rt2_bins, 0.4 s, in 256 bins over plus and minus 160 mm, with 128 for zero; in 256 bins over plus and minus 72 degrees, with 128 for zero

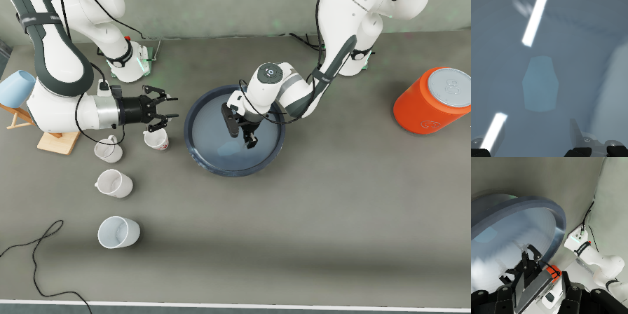R 394 -187 292, -38 76 -53, -75 8 66, 49. L 411 21 79, 9 -26 -96, -94 -34 0, 79. Camera 799 40 936, -34 -5 -94, 0 100 -5

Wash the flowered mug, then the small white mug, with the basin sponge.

0 128 128 128 128 128 128 116 133 115 97 128 128 126 31
